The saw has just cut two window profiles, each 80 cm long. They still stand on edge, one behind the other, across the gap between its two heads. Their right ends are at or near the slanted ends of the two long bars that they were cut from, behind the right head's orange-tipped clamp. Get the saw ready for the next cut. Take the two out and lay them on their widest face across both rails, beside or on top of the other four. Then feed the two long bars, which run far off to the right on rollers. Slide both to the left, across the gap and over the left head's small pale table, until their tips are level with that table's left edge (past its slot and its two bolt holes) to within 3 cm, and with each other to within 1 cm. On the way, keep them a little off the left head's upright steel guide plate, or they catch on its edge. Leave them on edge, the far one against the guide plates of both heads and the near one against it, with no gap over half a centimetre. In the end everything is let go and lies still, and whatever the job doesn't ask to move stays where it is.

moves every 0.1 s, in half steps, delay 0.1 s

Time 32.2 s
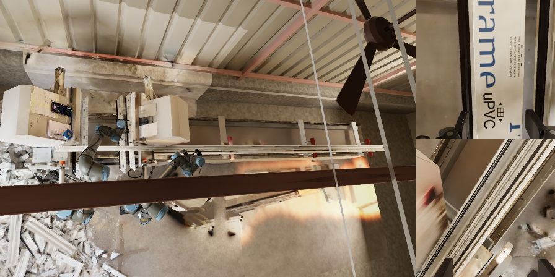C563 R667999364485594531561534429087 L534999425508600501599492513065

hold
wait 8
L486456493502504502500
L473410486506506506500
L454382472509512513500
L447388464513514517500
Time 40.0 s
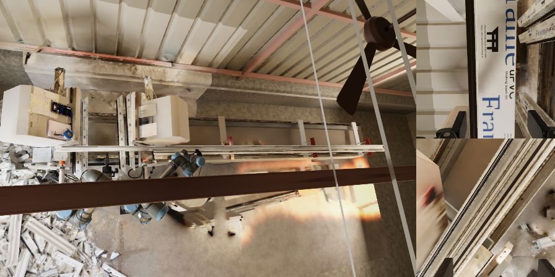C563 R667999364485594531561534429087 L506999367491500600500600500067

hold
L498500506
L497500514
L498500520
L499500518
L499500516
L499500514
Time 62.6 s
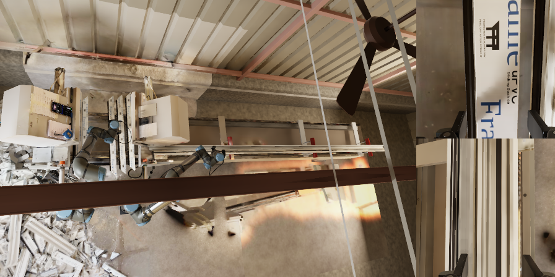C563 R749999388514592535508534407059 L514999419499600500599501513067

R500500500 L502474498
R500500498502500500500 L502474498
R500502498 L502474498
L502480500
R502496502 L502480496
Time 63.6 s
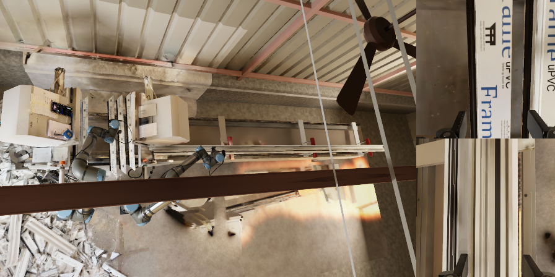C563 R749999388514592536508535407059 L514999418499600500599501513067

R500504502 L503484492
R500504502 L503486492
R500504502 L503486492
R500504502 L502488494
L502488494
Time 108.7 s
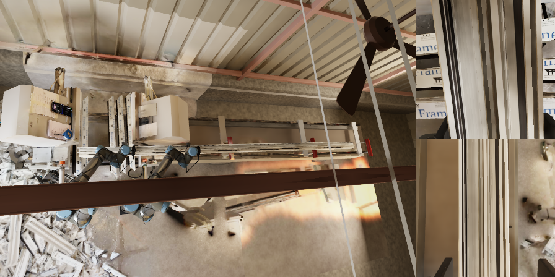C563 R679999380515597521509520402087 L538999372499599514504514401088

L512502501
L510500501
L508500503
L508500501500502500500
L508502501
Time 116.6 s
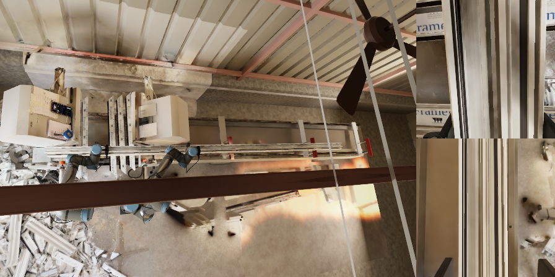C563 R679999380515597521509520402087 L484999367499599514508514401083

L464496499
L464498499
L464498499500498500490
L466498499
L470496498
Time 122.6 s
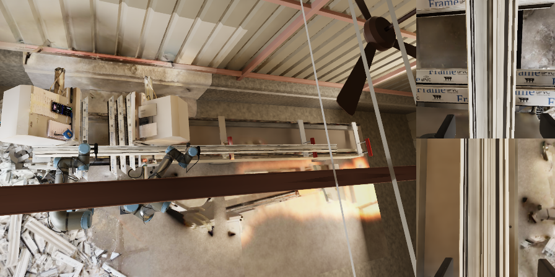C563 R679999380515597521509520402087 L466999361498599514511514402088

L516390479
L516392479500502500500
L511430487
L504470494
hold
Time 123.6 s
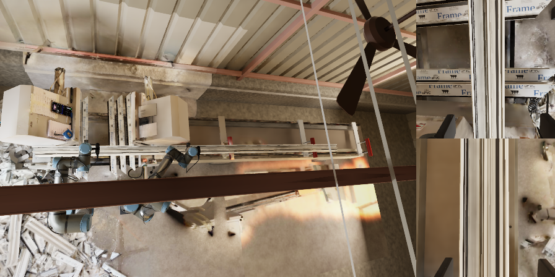C563 R679999380515597521509520402087 L468999358498599514509514401088

hold
hold
hold
hold
hold
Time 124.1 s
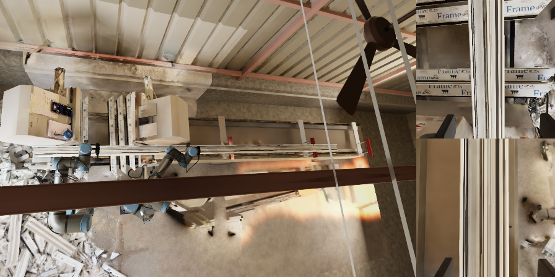C563 R679999380515597521509520402087 L469999358498599514509514401088

hold
hold
hold
hold
hold
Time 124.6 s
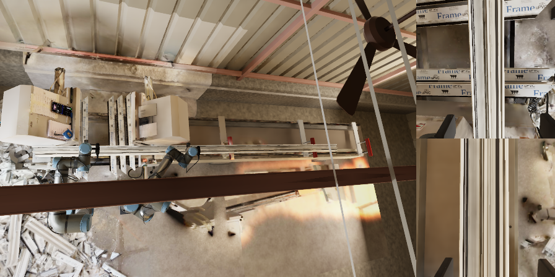C563 R679999380515597521509520402087 L469999358498599514509514401088

done
